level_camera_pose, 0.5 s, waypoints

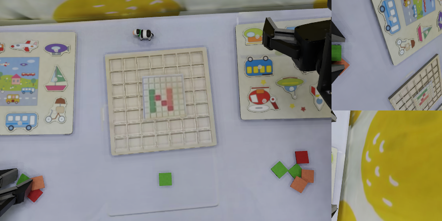R 221 621 311, -14 59 80, 98 -1 18, 107. L -292 814 47, 49 75 44, 83 -25 -49, 35. Camera 837, 0 97 23, 100 0 0
R555655328486559580598499518107 L427703262549575544583475451035

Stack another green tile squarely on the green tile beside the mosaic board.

L427704262549575544583474451017
